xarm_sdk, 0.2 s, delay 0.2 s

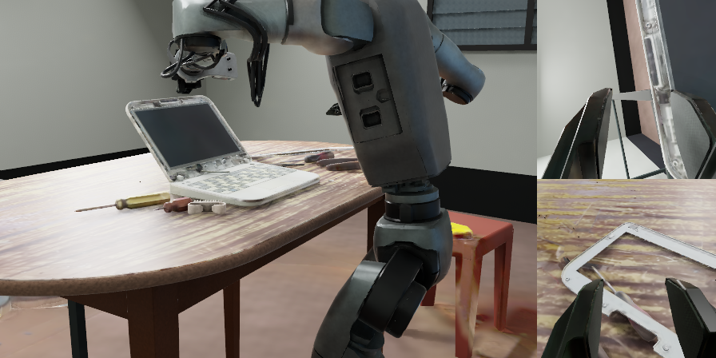R 213 -353 121, 91 14 -39, 11 -99 -9, 39. L 385 4 206, 72 -60 -34, -26 22 -94, 36. Camera -323 907 253, 48 -85 -21, -87 -49 0
right.set_servo_cartesian([212.6, -352.9, 121.5, -167.0, -66.5, -5.7])
right.set_gripper_position(406)
left.set_servo_cartesian([385.3, 4.4, 205.7, -110.0, 0.3, -129.8])
left.set_gripper_position(374)

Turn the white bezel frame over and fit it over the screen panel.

right.set_servo_cartesian([196.3, -398.0, 102.2, -172.8, -59.7, -16.1])
right.set_gripper_position(392)
left.set_servo_cartesian([301.0, -22.5, 234.5, -88.2, 8.9, -146.8])
left.set_gripper_position(378)
